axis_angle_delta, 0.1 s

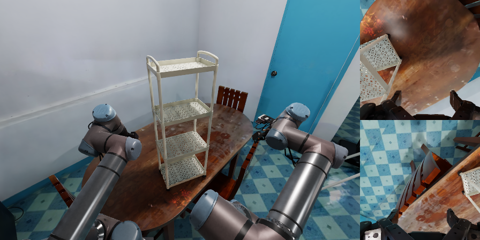R 373 -370 426, 47 1 -88, 3 100 2, 88. L 370 375 431, 48 2 -87, -3 100 0, 87. Camera -310 68 1005, 84 1 -54, 1 -100 -1

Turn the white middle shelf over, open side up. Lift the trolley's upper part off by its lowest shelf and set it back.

right position: 1.2 -0.2 -0.6; rotation: -0.59 -0.29 0.75 3.8
left position: 0.7 -0.7 0.3; rotation: -0.85 -0.35 0.39 4.6
